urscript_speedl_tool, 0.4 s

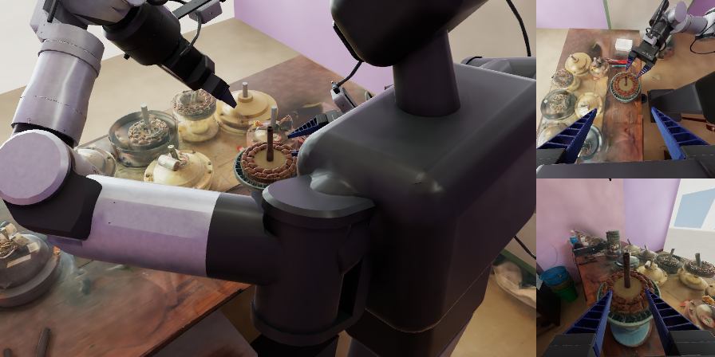R 56 630 799, -97 20 -10, -10 1 99, 61. L -94 442 710, 47 77 43, 68 0 -74, 102. Camera 862, 0 68 74, 100 0 0

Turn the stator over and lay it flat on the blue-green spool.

speedl(in_tool([0.005, 0.001, -0.031, 0.00, 0.00, 0.00]), a=5) # right
rq_move(102) # right
speedl(in_tool([0.000, 0.000, 0.000, 0.00, 0.00, 0.00]), a=5) # left
rq_move(1) # left
